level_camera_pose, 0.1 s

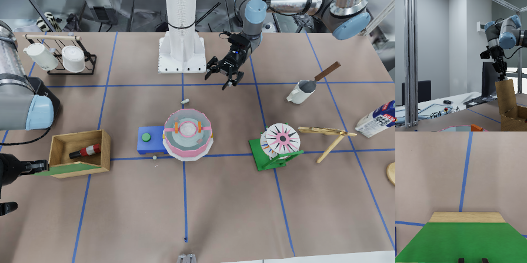R -430 564 132, -5 96 26, -98 0 -17, 23. L 89 573 465, -58 0 -81, -81 0 58, 76. Camera 823, 4 91 42, 100 -4 0
R393641283495596526402500483023 L522643366442500419419500558076

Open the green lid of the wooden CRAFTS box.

R393641282495596528401500483000
